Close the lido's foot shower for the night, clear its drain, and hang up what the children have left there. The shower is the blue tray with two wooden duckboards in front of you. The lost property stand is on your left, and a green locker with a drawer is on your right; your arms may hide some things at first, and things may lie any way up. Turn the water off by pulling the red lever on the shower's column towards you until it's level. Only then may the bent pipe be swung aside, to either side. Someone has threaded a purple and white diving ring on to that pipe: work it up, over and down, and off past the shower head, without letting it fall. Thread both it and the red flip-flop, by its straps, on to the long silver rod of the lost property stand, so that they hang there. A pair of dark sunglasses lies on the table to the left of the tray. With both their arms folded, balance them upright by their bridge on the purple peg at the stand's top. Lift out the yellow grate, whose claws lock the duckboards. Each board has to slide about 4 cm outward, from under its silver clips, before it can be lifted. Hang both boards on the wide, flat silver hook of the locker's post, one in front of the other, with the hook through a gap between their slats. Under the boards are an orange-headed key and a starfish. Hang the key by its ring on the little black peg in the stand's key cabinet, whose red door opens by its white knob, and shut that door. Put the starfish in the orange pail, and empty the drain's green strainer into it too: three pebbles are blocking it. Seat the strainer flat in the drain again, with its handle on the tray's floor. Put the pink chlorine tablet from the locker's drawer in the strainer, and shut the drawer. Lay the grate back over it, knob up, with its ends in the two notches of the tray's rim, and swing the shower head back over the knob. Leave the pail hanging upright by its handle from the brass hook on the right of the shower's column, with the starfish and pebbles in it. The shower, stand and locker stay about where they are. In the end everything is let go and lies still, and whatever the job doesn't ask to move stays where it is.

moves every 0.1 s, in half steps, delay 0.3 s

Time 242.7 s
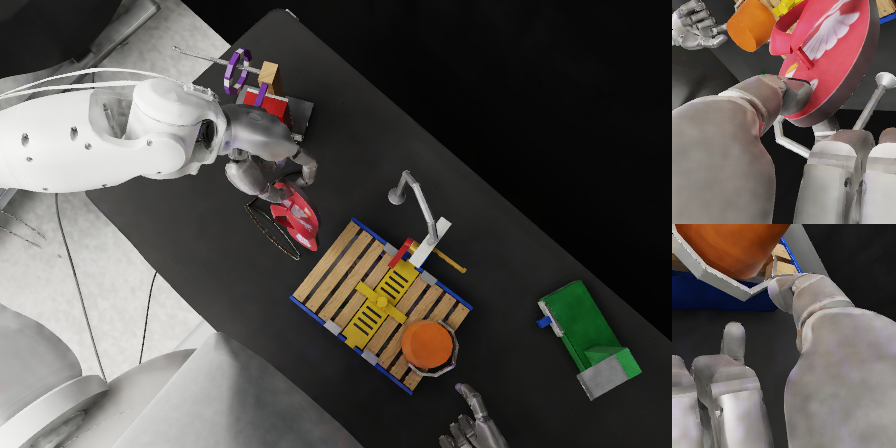C578 R555730227456509589499401510031e552649122 L483678303527584453563521574002e371625288

R504500500 L479504515500496502500
L477506515500498504500
L477506515500498504500
L477506515500496504500
L479504517
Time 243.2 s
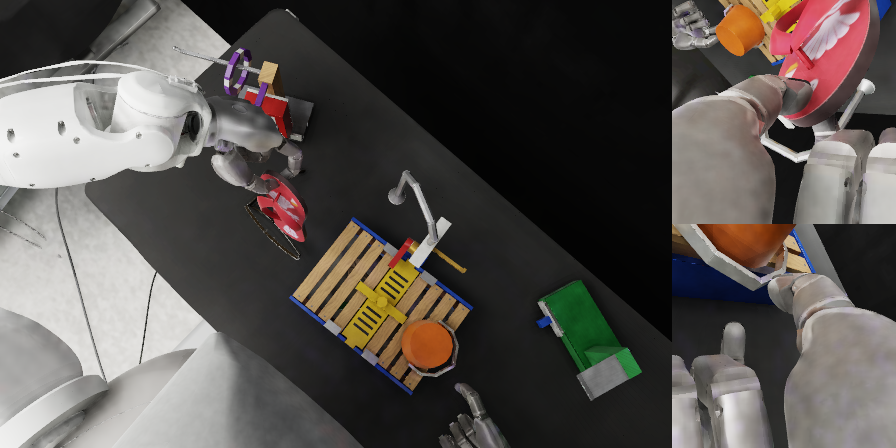C578 R554731226455512589497401512031e553650123 L477679306527585454561522576002e369620286

L479504515498498502500
L483504509500498502500
L483504511500498504500
L481504515500496504500
L479506515
